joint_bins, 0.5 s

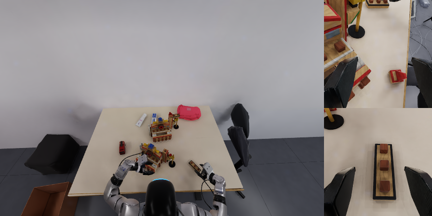R joints -1 -55 -21 8 29 15 65, 270 -268 54, 64 59 -49, 68 -73 0, 57. L joints -40 51 -3 -27 -50 70 -53, 234 57 138, 10 -87 -48, -92 -26 29, 63. Camera -61 -8 1004, 70 1 -72, 2 -100 1

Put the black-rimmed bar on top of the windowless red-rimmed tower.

117 136 138 138 121 124 121 178 128 128 128 128 128 128 128 200
